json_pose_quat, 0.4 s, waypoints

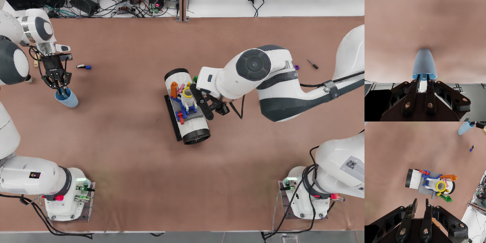R 263 -89 319, 24 14 -96, 83 49 27, 26. L 418 593 114, -71 -9 -70, 12 -99 0, 19. Camera -87 14 1038, 35 0 -94, -1 -100 0
{"right": {"position": [0.263, -0.089, 0.319], "rotation": [0.069, 0.492, 0.860, 0.119], "gripper": 0.026}, "left": {"position": [0.418, 0.593, 0.114], "rotation": [0.025, 0.920, 0.056, -0.388], "gripper": 0.019}}

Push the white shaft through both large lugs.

{"right": {"rotation": [0.068, 0.492, 0.860, 0.119], "gripper": 0.025}, "left": {"position": [0.417, 0.592, 0.110], "rotation": [0.024, 0.923, 0.056, -0.379]}}
